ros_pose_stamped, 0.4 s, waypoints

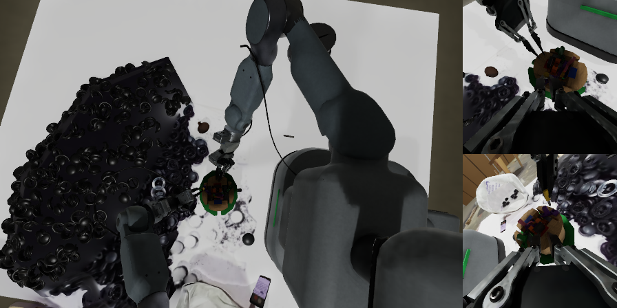R 302 -86 214, 15 81 -57, 80 -44 -40, 15. L 363 -30 244, -58 -41 -71, -57 82 -1, 9. Camera 246 -89 1187, 2 -12 -99, -99 -16 0
right_pose: {position: {x: 0.3025, y: -0.0861, z: 0.2140}, orientation: {x: -0.804, y: -0.373, z: -0.269, w: 0.376}}
right_gripper: {position: 0.0152}
left_pose: {position: {x: 0.3626, y: -0.0302, z: 0.2443}, orientation: {x: 0.274, y: -0.882, z: 0.119, w: 0.365}}
left_gripper: {position: 0.0090}

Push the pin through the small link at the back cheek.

right_pose: {position: {x: 0.3025, y: -0.0861, z: 0.2140}, orientation: {x: -0.804, y: -0.374, z: -0.268, w: 0.376}}
right_gripper: {position: 0.0149}
left_pose: {position: {x: 0.3607, y: -0.0323, z: 0.2407}, orientation: {x: 0.272, y: -0.912, z: 0.085, w: 0.295}}
left_gripper: {position: 0.0000}
